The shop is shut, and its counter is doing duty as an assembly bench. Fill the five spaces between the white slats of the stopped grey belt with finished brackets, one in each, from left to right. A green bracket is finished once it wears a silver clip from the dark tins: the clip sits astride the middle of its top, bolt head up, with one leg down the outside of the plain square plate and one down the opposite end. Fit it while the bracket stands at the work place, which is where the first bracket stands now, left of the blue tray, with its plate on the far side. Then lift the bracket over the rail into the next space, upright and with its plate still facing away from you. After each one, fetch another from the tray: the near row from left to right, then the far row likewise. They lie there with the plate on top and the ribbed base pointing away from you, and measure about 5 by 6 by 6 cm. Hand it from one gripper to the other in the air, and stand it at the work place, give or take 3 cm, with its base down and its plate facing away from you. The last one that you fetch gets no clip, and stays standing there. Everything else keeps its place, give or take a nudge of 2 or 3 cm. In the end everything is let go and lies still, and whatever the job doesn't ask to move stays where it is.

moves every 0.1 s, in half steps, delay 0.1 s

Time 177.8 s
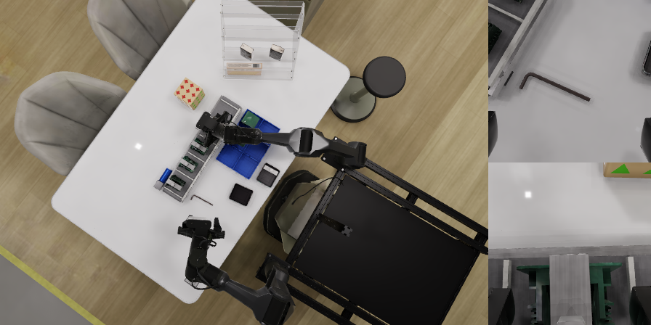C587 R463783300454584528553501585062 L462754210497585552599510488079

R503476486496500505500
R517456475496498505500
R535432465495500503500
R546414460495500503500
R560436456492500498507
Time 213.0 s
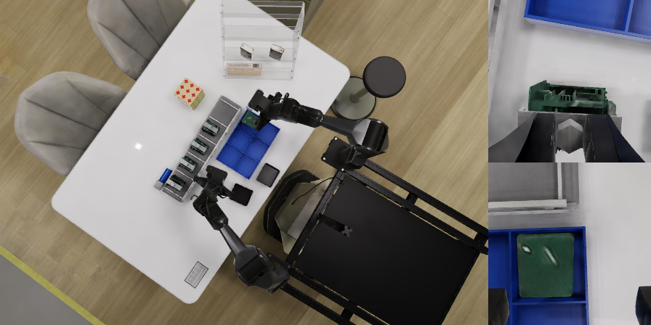C587 R514763311463591520553503585069 L472778246508594532591506458014

L507498496497500492523
L508498494498500494516
L510494493
L510492493
L510494493
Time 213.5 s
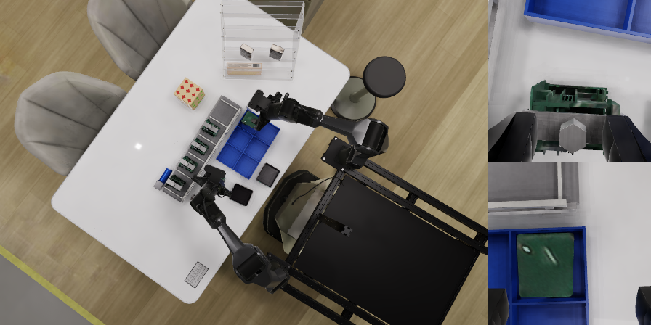C587 R514763311463591520553503585069 L471778246510594531591504459035

L511494495
L510468493503500501500
L509442492507498503500
L500428471513492506500
L492424448516486506500
L495448453511488502500
R491498482502498499500 L492464445509486499540
R481496464503496501500 L489472436511486498540
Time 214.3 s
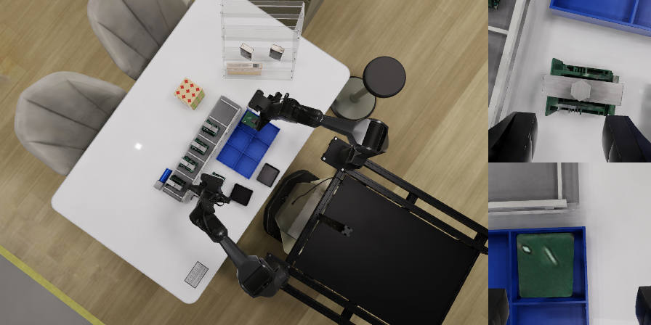C587 R514763311463591520553503585069 L468767240504592538593511466042

R478496459 L493474435509486496530
R470494443504496502500 L488468431512484497511
R465492432504496502500 L489468428512484497500
R466490434504496502500 L491472436512486497500
R464488430504496502500 L494474437511488495500
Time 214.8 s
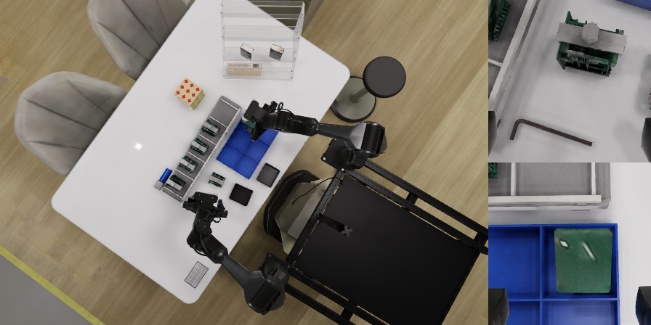C587 R509763301462590521551501586069 L464761226499589545596513477079

R464490428 L497476437512488492500
R466490431504496502500 L499478441511488491500
R466488427504496502500 L505482449509490492500
R463488426505496504500 L507486460509492492500
R465486429507496503500 L508490466509494492500
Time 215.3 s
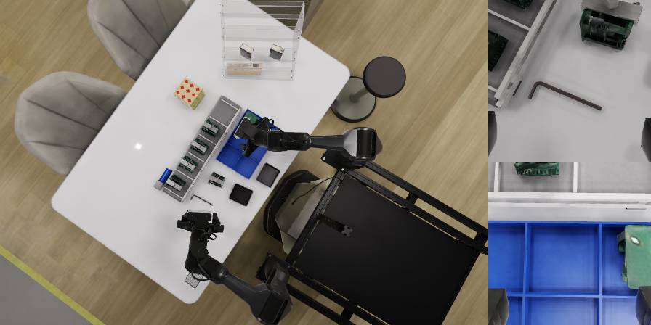C587 R502763286460589521549501587069 L460756214494586550598515487079

R465484429507496503500 L511496481506498491500
R464482430507496503500 L514502493503500491500
R466482434505498504500 L518506502502502489500
R465482432505498504500 L519506504502502489500
R465480429506498506500 L518506505503502491500
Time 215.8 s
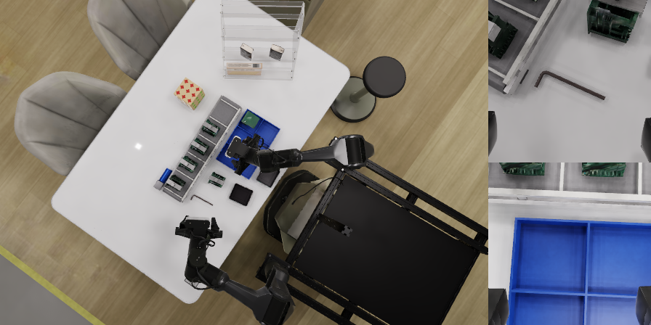C587 R493763270458588521546501589069 L459754210492585552598515489079

R468478433506498506500 L518506505503502491500
R468474433506496506500 L516506506503502491500
R466472431506496506500 L515506505502502492500
R467470435507498507500 L517506503502500492500
R472472439507498507500 L517506503502500492500
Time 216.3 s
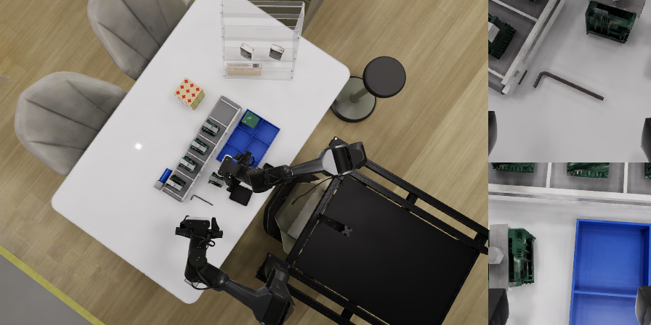C587 R485763255455587521543501590069 L459754210493585552598515489079

R475474447506500506500 L515506505502502492500
R480474458506500506500 L515506505502502492500
R484472468506500506500 L515508505502502492500
R490470481506500506500 L515508505502502492500
R494476492506500506500 L515506505502502492500
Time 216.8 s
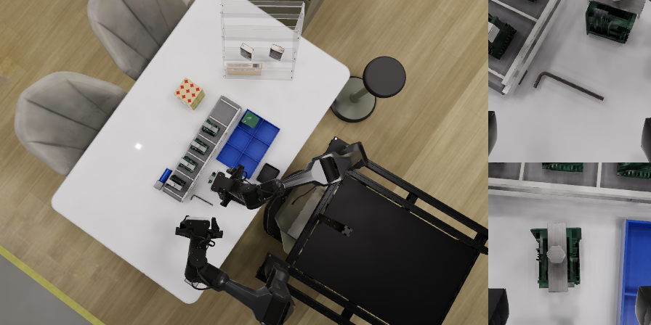C587 R480764243454586521542500591069 L459754210493585552598515489079

R499480498506502506500 L515506505502502492500
R498482501506502506500 L515508505502500492500
R498482501506500506500 L515508505502502492500
R497482499504500507500 L514506503502500492500
R496480501504500507500 L514506503502500492500
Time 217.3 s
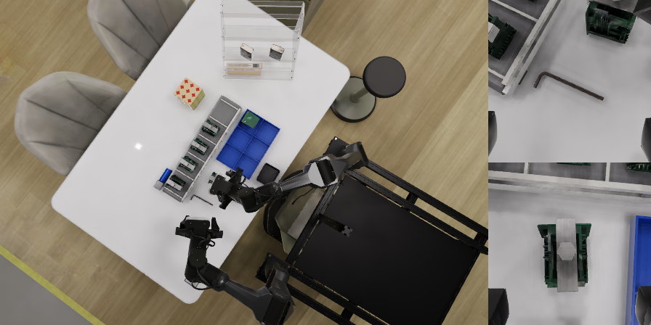C587 R479767241455587522542499591069 L459754210493585552598515489079

R496480501504500507500 L514508503502500492500
R497476502504500507500 L515508505502500492500
R498470504504500507500 L515506505502502492500
R499464506506500508500 L514506503502502492500
R499462506506500508500 L514508503502500492500
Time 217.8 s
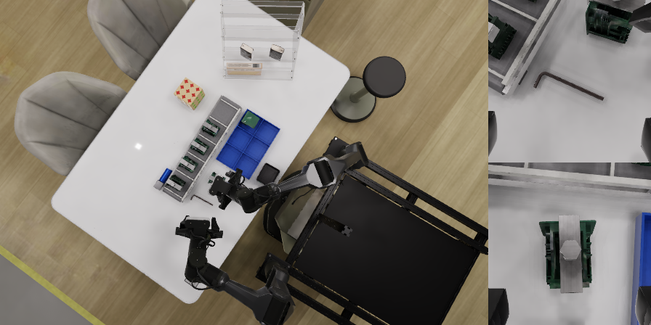C587 R479770241456587522542498591069 L459754210493585552598515489079

R501462504504500509500 L515506505502502492500
R501462504503500508500 L515508505502502492500
R501464504503500508500 L515508505502500492500
R502464506504498507500 L515508505502502492500
R502462506504500507500 L514508503502502492500
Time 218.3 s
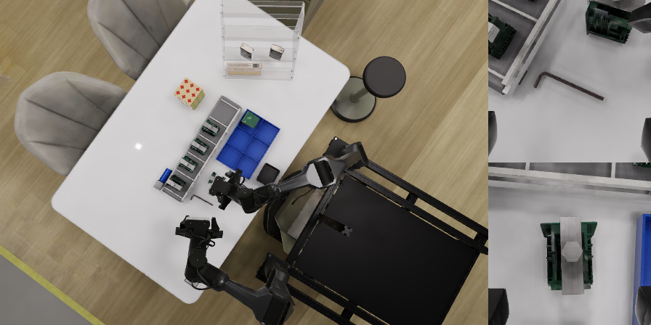C587 R478769240455587522542499591069 L459754210493585552598515489079

R502464506504500507500 L514506503502500492500
R502462506504500507500 L515506505502500492500
R502462506504500507500 L515508505502502492500
R502464506504500507500 L515506505502502492500
R491482515504500507500 L514508503502500492500
R480500525504500507500 L515508505502500492500
R472518526503500508500 L515506505502502492500
R468530528504498507500 L514506503502502492500
R470524527504500507500 L514506503502500492500
R469512523503498508500 L515508505502502492500
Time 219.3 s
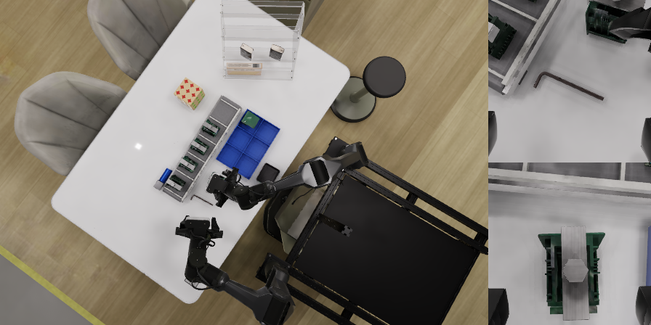C587 R474778242455587521541500591069 L459754210493585552598515489079

R472502519504498509500 L515508505502502492500
R472494519504498509500 L515506505502502492500
R472488516504498509500 L515506505502500492500
R472484516504498509500 L515508505502502492500
R478472514504498509500 L514508503502500492500
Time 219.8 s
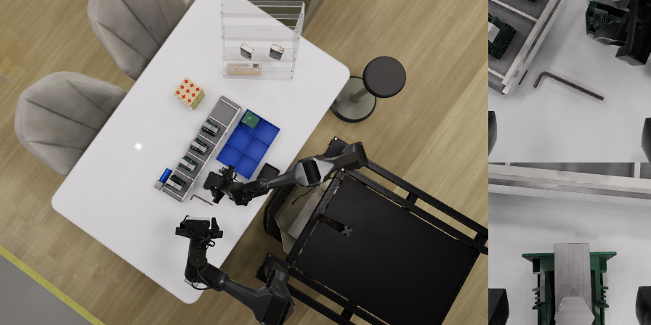C587 R470787244455587521541500591069 L459754210493585552598515489079

R485462510504498509500 L514506503502500492500
R489454509504498509465 L515508505502502492500
R492450506504498509465 L515508505502502492500
R492450506504498509479 L515506505502500492500
R493450507504498509485 L514508503502500492500
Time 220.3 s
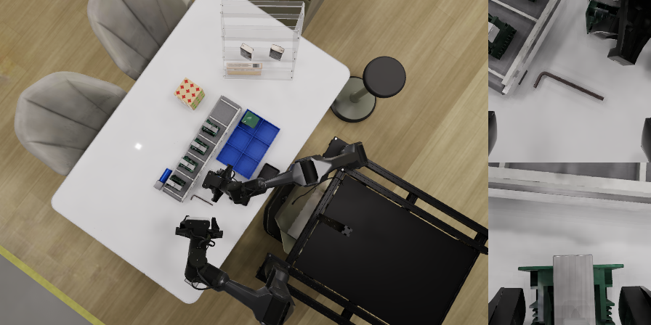C587 R469790245455587521541500591050 L459754210493585552598515489079

R493450507504498509486 L514508503502500492500
R493450507504498509485 L514508503502500492500
R497426507504500509490 L515506505502502492500
R500402507503500508490 L515506505502500492500
R502372506500500512490 L514506503502500492500
R503350505499498513490 L514506503502500492500
R513362527497498514490 L514506503502500492500
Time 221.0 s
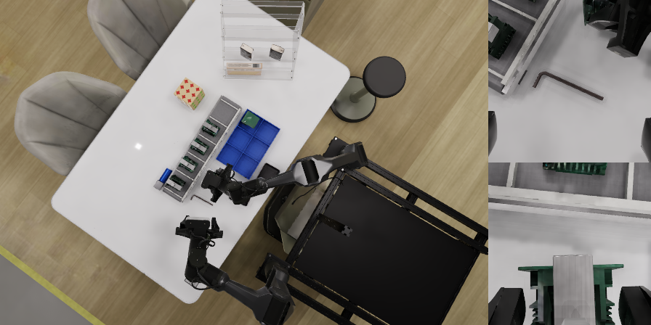C587 R468782246454586521541499591050 L459754210493585552598515489079

R521382551499500513490 L514506503502500492500
R530420574501502509490 L514506503502500492500
R531452587502504506490 L511504502503500493500
R528470579501504504490 L507502503
R529474577501504504490 L504502502
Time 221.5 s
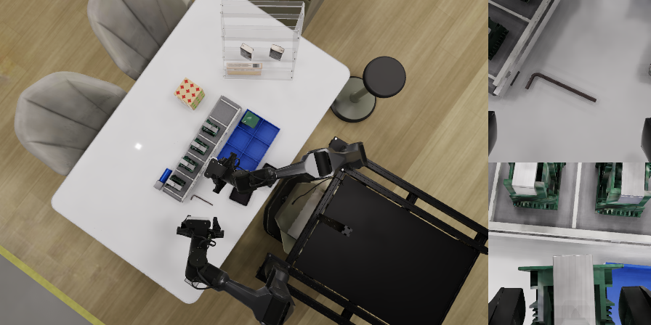C587 R473768257452585522543501590050 L461755210495585553599512490079

R529472577501504504490
R527470571501504504490
R527472573501504504490
R529474577501504504490
R528476572
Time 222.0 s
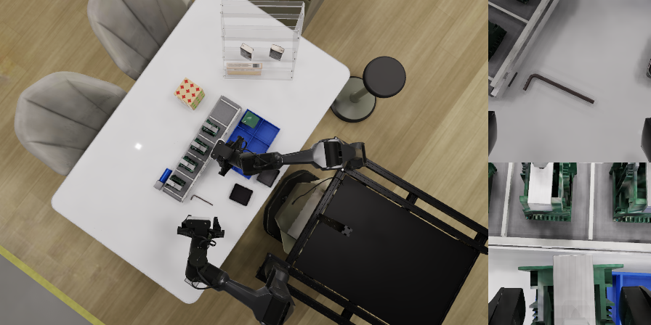C587 R479768273454586524547500588050 L461755211496585553599511490079

R528476575501504504490
R528476575
R526478569501504504490
R524480566
R521480558501504504490
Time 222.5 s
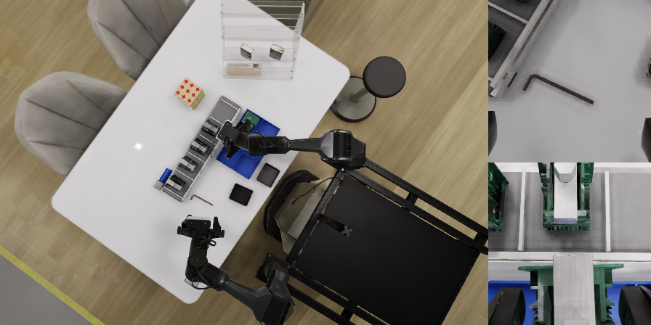C587 R485768289456586526550499587050 L461755211496585553599511490079

R519480550
R515480541
R509480528
R506480520501500504490
R505482516
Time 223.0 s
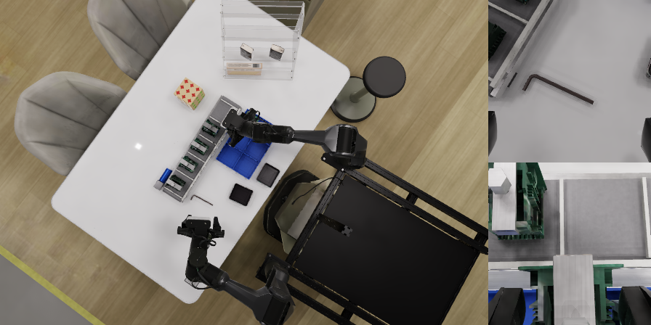C587 R489767299457586527552499585050 L461755211496585553599511490079

R504482514
R505482516
R504482514
R504482514499500506490
R503482512
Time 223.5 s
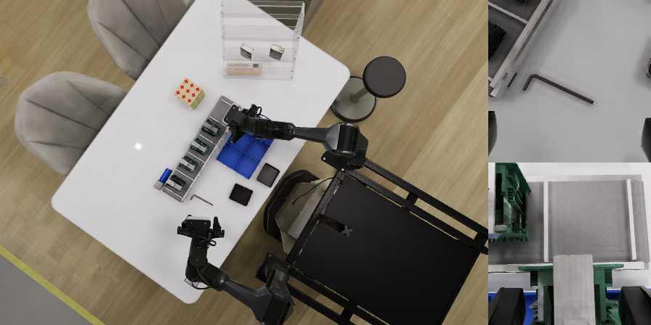C587 R491767303458586528552499585050 L461755211496585553599511490079

R499482506
R498480501
R496480498
R498482497
R496482498
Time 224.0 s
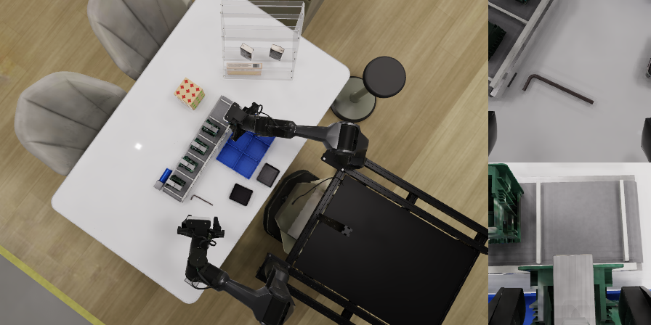C587 R491767304458586528553499585050 L461755211496585553599511490079

R496480498
R496482498
R496482498
R496482498
R496480498
R496480498
R496484498
R496486498
R496486498
R496486498
R496486498
R496486498
R496486498
R497488499
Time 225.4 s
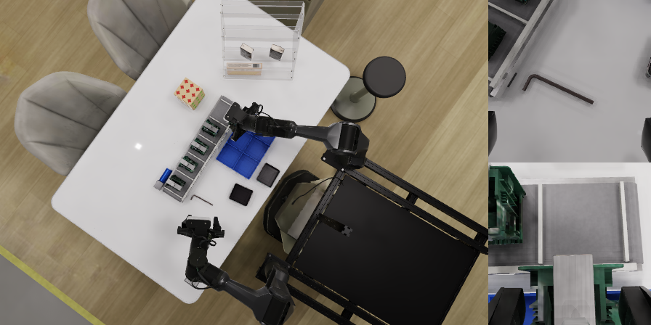C587 R491766304457586527553499585050 L461755211496585553599511490079

R497492499
R497496499
hold
hold
R487508513499502498490
R475518528498502494490
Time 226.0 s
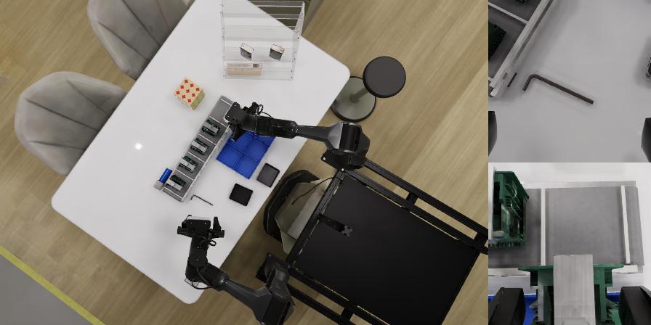C587 R491765304456585527552500585050 L461755211496585553599511490079

R458524545498502494490
R451530556497502492490
R462526544497500495490
R461524543
R454522547
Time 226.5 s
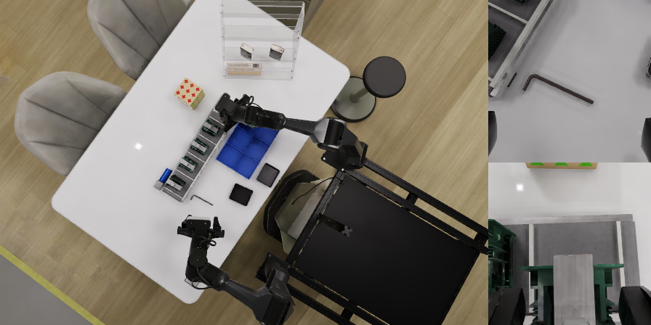C587 R482769313457586527553501585050 L461755211496585553599511490079

R464514536
R479528523
R489540512
R492542506
R493540504501500502490
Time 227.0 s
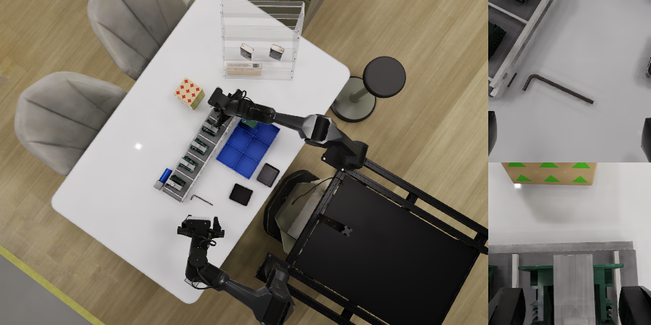C587 R476775319458587526553500585050 L461755211496585553599511490079

R498532501
R501528502
R502524503
R502522503
R502514503
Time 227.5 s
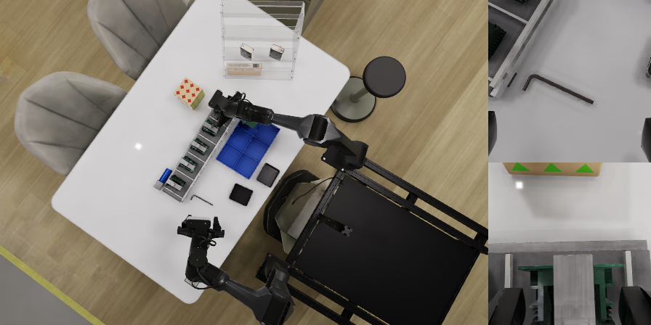C587 R475782319457587526552501585050 L461755211496585553599511490079

R502506503
R502502503500502500514
R504504502500502500513
R504504502500502500510
R504504502
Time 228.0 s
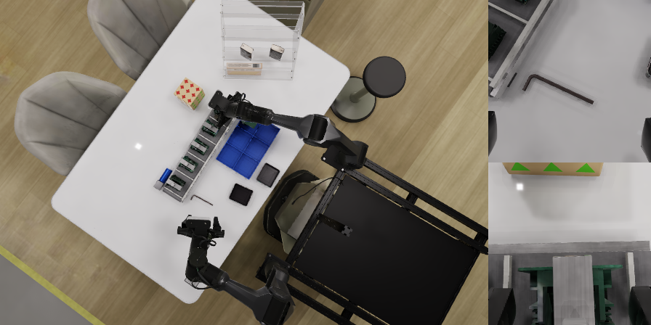C587 R475783319456586526552501585062 L461755211496585553599511490079

R505504504
R507502503
R519478492
R531456482
R543432471501502497500
R550416463501500497500
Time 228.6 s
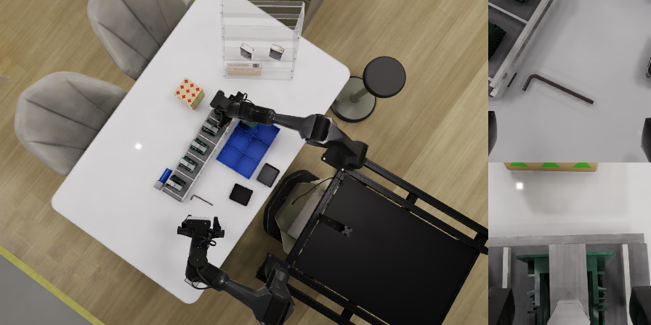C587 R477780318457586526553501585062 L461755211496585553599511490079

R566440459496500491507
R581472459493498486507
R581498466491500482500
R580516469490500481500
R576524474490500481500
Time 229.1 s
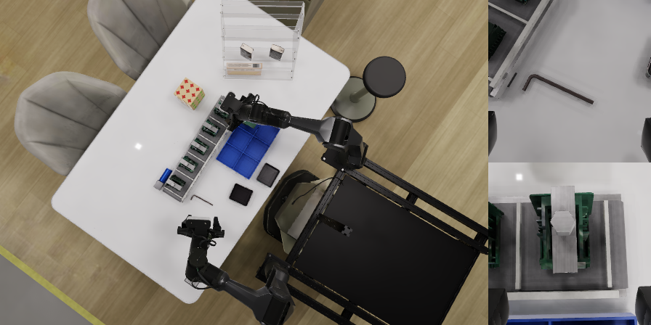C587 R489768312460588524552501585069 L461755211496585553599511490079

R572528479490500481500
R564528484491500482500
R550526489492502484500
R543524489493502486500
R540524488493500486500
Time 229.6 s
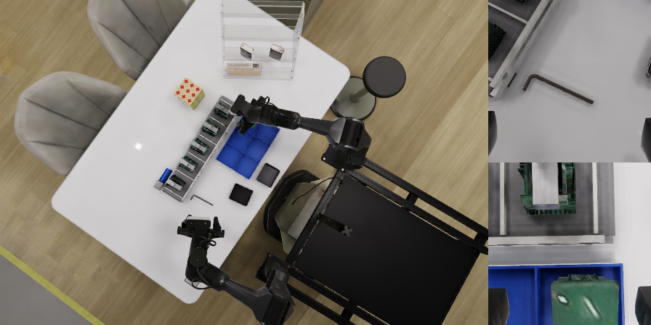C587 R500770309466592520552500585069 L461755211496585553599511490079

R537524487494500487500
R536524489494500487500
R533524488494502487500
R533524488494502487500
R533524488493502486500
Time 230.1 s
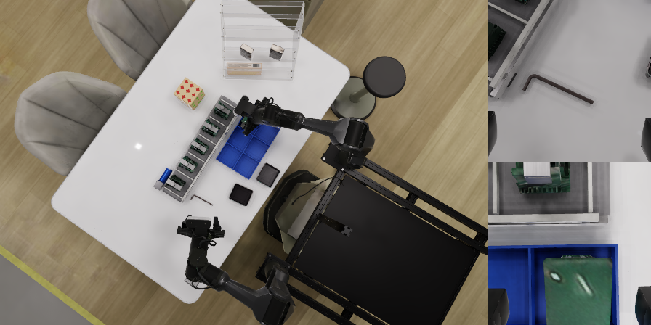C587 R504771308468593519552500586069 L461755211496585553599511490079

R529524490492502488500
R523522492492500488500
R519522492495500489500
R516522492495500489500
R516522492495502489500
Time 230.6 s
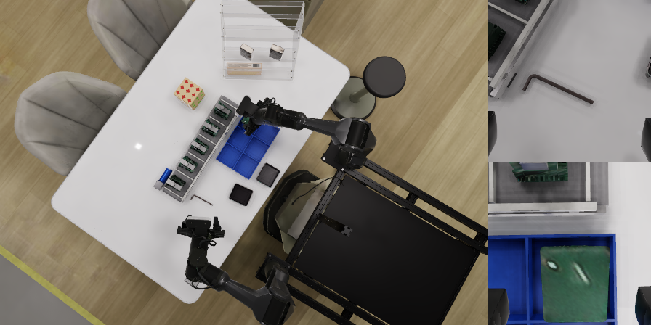C587 R506771307469593518552500586069 L461755211496585553599511490079

R516522492496502491500
R516522492496502491500
R516522492496502491500
R514520493496502491500
R514520493496502491500
R513518494496502491500
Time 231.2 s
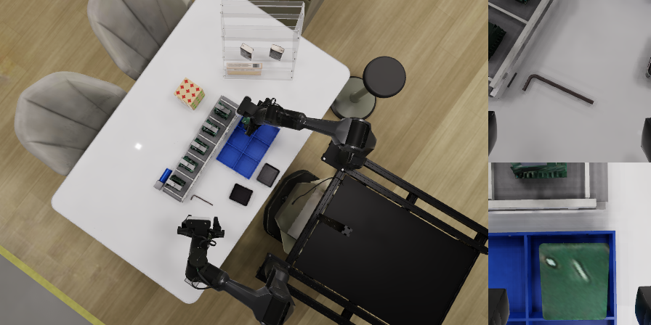C587 R507771307470594518552500585069 L461755211496585553599511490079

R513516494496500491500
R513516494496500493500
R511516495496500493500
R510516493497500492500
R508514494497500492500
R508514494496500493500
R509514496496500493500
R509514496497500492500
R509514496498500494500
R509514496498502494500
R509514496497502492500
R509514496496502493500
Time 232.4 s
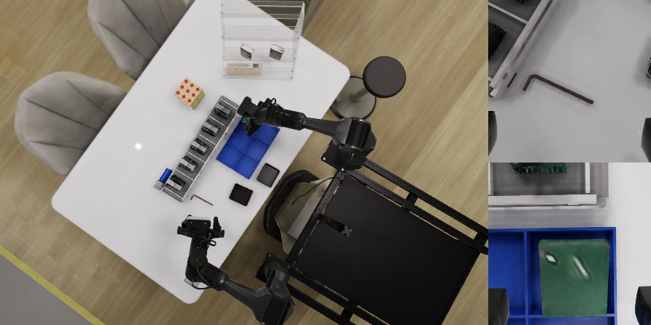C587 R507772307471594517552500585069 L461755211496585553599511490079

R509514496498500494500
R509514496498500494500
R499536503498502494500
R491556511498502494500
R488570515500502493500
R490578518500502493500
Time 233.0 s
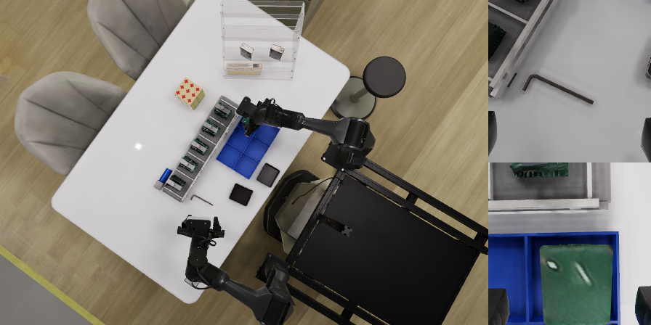C587 R506774307470594517552501585069 L461755211496585553599511490079

R494572516500502493500
R494564513498502494500
R498556511498502494500
R498552508498502494500
R503540505498502494500
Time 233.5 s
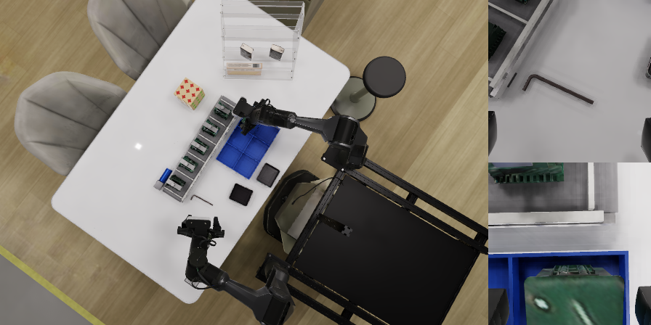C587 R503784310471594518552500585069 L461755211496585553599511490079

R507530503500502493500
R508522502500502493466
R510520501498502494466
R510518501498500494479
R509518499498500494486
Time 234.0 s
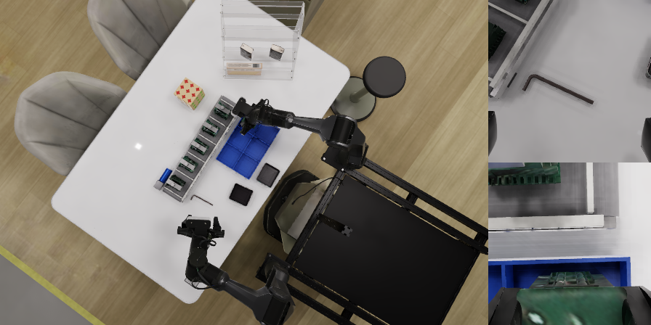C587 R502786311471594518553500585050 L461755211496585553599511490079

R509518499498500494486
R509518499498500494486
R509490499
R509462496
R508436497498500497490
R504412495
R501412494
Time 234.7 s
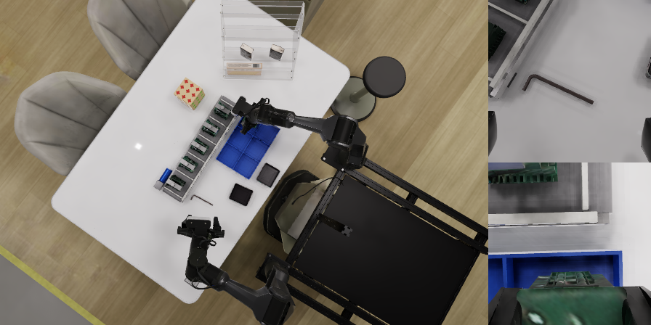C587 R503781311473595518553499585050 L461755211496585553599511490079

R500418478487506499490
R498422461479510497490
R499444462481510496490
R497470449473514496490
R495490434465518494490
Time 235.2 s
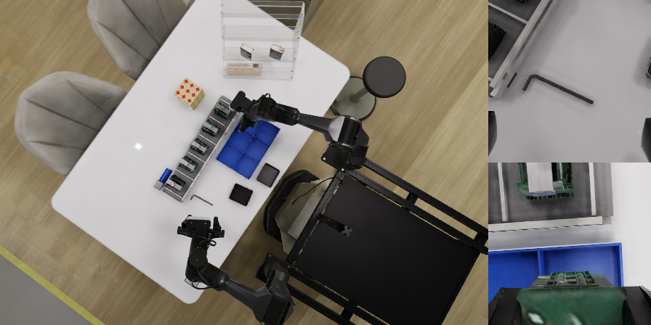C587 R501766308473595513557505582050 L461755211496585553599511490079

R493496423459522496490
R491496417455524496490
R492490419455526501490
R492484419456526503490
R492480419454526504490
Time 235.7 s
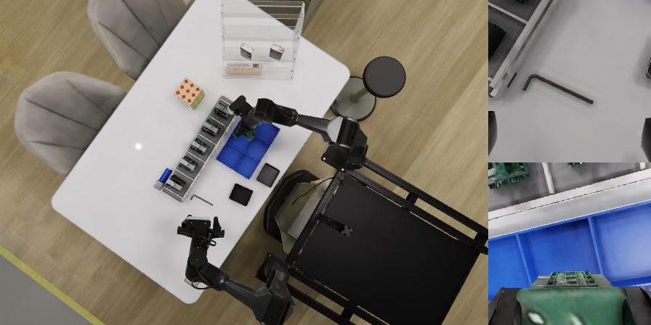C587 R499764296473596495569524568050 L461755211496585553599511490079

R493478416453524502490
R494478415452524500490
R496478414451524499490
R496480414449522495490
R495478412448522494490
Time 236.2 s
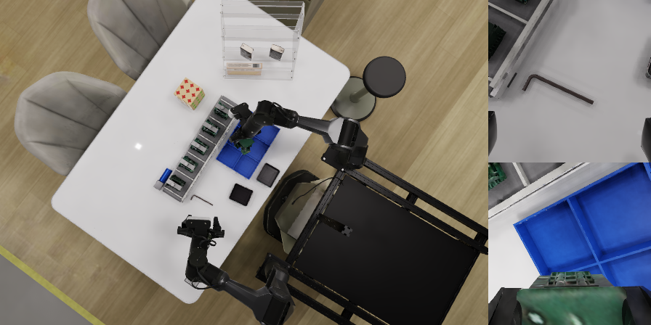C587 R496761284467591476580540545050 L461755211496585553599511490079

R495478412447522492490 L512490511505506504500
R495480410446520490490 L527482523510510508500
R494478411447520492490 L546470534516516513500
R492474412446520495490 L557460544523520516500
R494478432460514498490 L539468534518514512500
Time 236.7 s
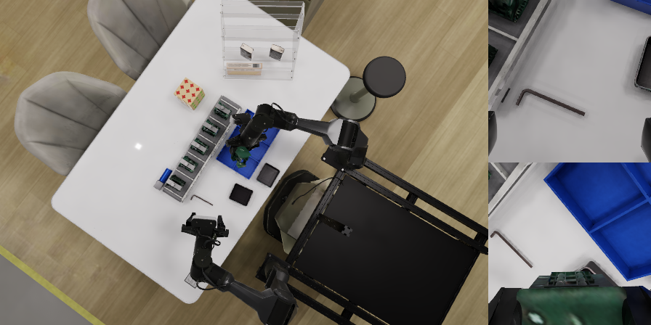C587 R494758272464583458586547518050 L467752213496581558598515485079

R493474435461514499490 L539466534518514512500
R494472432458516499490 L546464537520514513500
R497474437461514499490 L541470533518512512500
R496472433458514499490 L544466538520514513500
R495470431458516499490 L545464540520516513500
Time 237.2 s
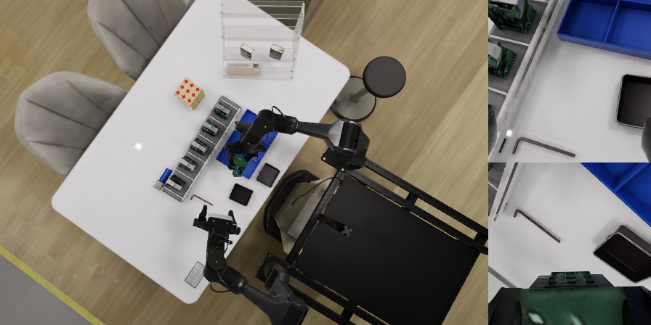C587 R492756263459575448588548499050 L477745220497573568593526475079

R494470437461514499490 L540468536518514510500
R495470438463512498490 L536470533518512510500
R497472445464510500490 L531474530517508508500
R499474448466510499490 L528476527514508507500
R500474452468508499490 L521478525513506506500
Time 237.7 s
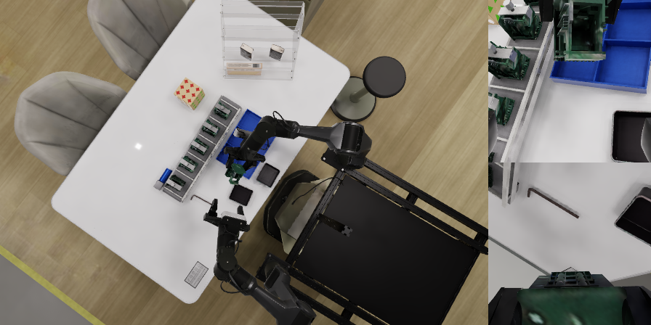C587 R491755256453566442587546482050 L486739225500565576588536469079

R500474457473506499490 L513484520509504503500
R501474461476504499490 L509488518509502503500
R502474463476502499490 L507490517508502502500
R502474463476502499490 L507490517508502502500
R502474463476502499490 L507490517508502502500
